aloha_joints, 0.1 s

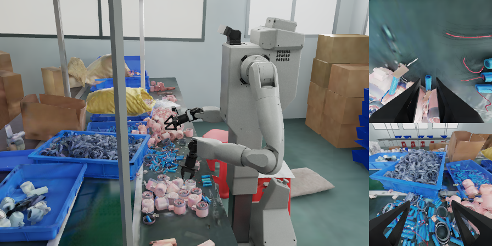R joints 30 -4 -3 126 -5 -27 1, 453 -251 206, 93 0 -36, 0 -100 0, 89. L joints -1 37 -42 -112 -72 34 77, 369 156 26, 23 10 -97, -95 25 -20, 33. Camera 546 1735 947, -10 -93 -34, -99 11 0
[-0.022, 0.654, -0.739, -1.954, -1.249, 0.599, 1.351, 0.36, 0.520, -0.065, -0.060, 2.194, -0.082, -0.477, 0.017, 0.99]

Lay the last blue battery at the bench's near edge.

[-0.023, 0.648, -0.738, -1.933, -1.242, 0.592, 1.332, 0.37, 0.520, -0.065, -0.060, 2.194, -0.082, -0.477, 0.017, 0.99]
